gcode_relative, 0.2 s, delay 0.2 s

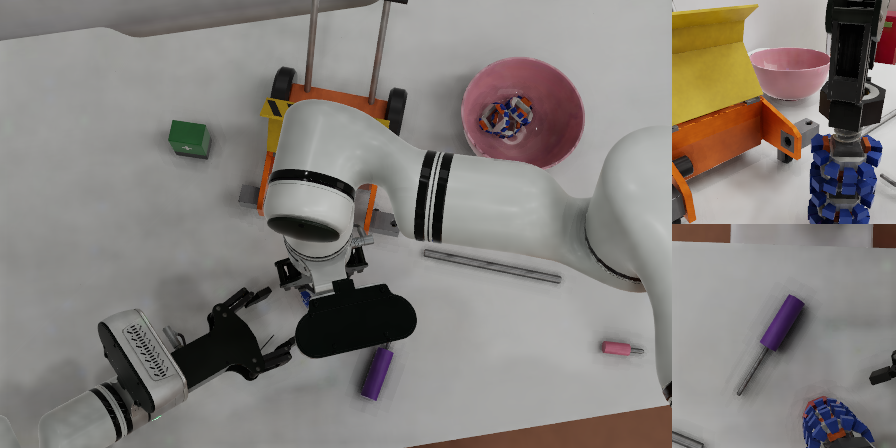R 316 -2 142, 0 0 -100, -9 100 0, 42. L 288 60 60, 38 -79 -47, -90 -44 1, 58. Camera 152 9 975, 25 -4 -97, -15 -99 0

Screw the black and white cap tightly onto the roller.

T1 G91 G1 X0.0 Y0.0 Z0.3 A0.0 B0.0 C0.0 S0.0
T2 G91 G1 X-0.5 Y0.1 Z-4.3 A-0.4 B-0.1 C-0.4 S58.8
